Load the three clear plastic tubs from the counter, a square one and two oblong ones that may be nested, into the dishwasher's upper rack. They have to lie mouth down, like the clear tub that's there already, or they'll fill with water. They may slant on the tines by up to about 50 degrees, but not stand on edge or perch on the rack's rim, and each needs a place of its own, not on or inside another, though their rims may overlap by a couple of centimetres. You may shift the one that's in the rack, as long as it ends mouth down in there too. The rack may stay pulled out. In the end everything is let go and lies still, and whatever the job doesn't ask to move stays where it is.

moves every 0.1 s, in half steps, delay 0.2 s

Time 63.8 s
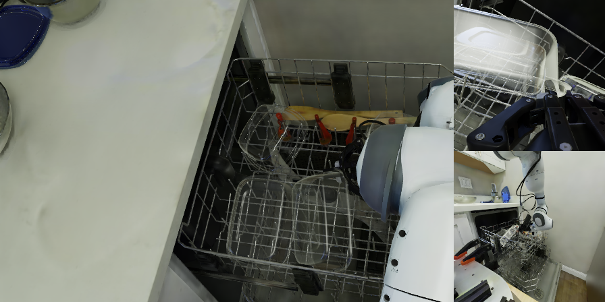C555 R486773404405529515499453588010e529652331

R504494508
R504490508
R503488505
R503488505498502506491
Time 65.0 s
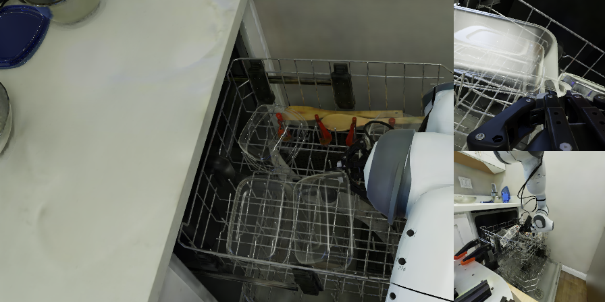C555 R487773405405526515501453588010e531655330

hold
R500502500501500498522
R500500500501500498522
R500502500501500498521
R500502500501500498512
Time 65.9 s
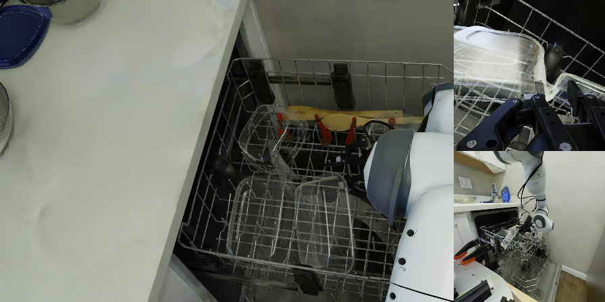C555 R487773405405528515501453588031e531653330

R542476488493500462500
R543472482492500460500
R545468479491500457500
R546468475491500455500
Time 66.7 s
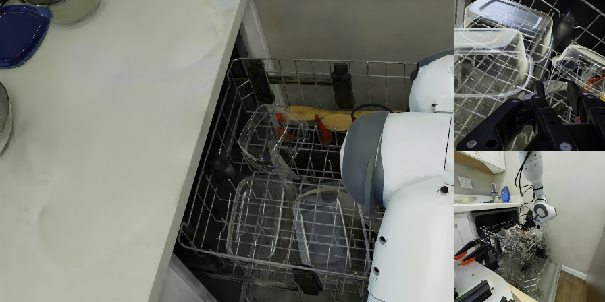C555 R502766405419558512485461591032e524634327

R574344465497504489540
R567328462498502493540
R546330462499502497537
R531340464500502500528
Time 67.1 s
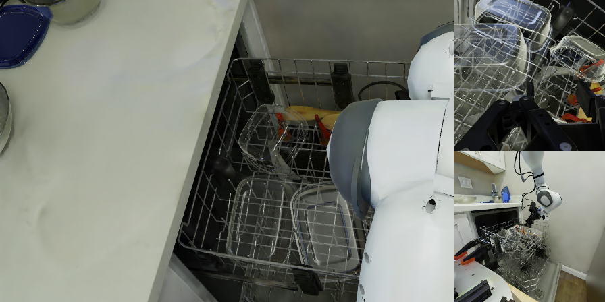C555 R514746404424564512482463591064e523620320

R513370466499502502520
R502396467497502501511
R497438470
R494466473
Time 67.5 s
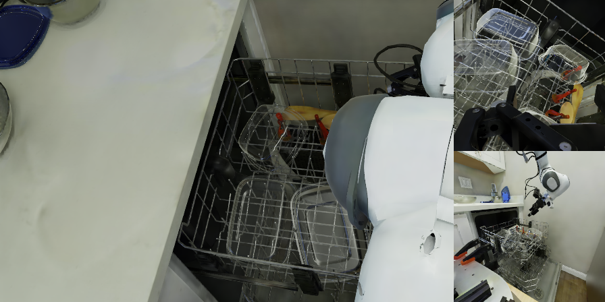C555 R518727403424564512483462591088e522610313

R493486475
R495492477
R496492480
R497490482
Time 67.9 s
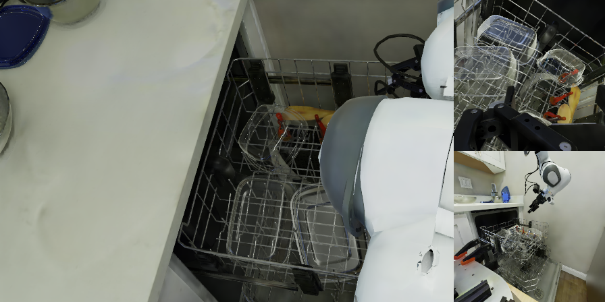C555 R517725402424564512483463591088e522608311

R499490485
R499490489
R500492494
R499496496
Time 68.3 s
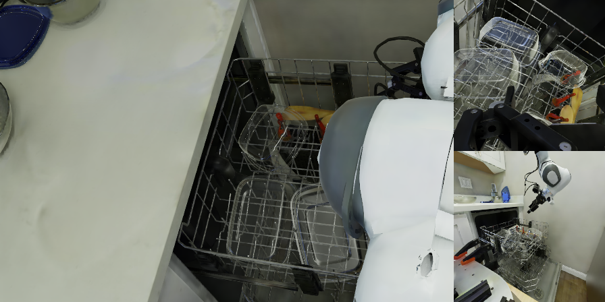C555 R517724400424564512484464592088e521607310

hold
hold
R501504503
R501504503
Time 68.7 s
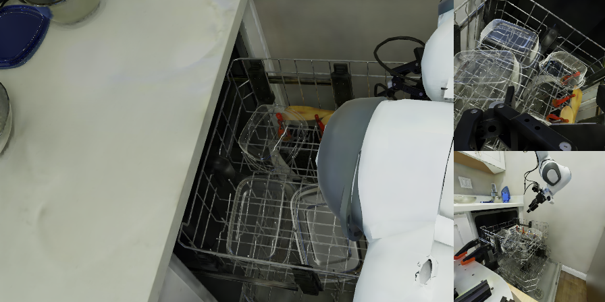C555 R517724400424564512484464592088e521606309

R501504503
R501504503
R501502503
R501502503
R501502503
R501502503
R501502503
R501502503
R501502503
R501502503
R501502503
R501502503
R501502503
R501502504
R501502504
R501502504
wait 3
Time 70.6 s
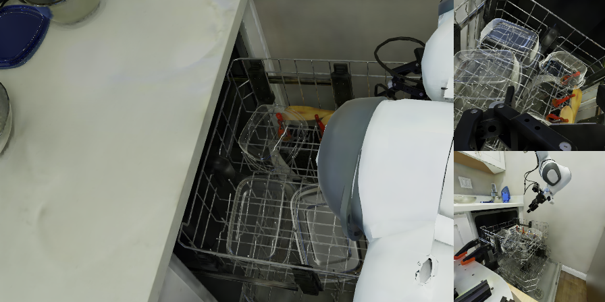C555 R517724400424564512483463591088e521606309

hold
hold
hold
hold
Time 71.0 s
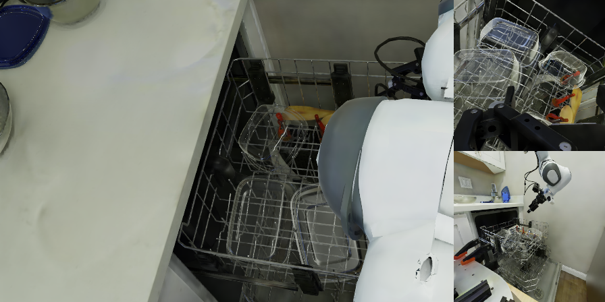C555 R517724400424564512483463591088e521606310

done
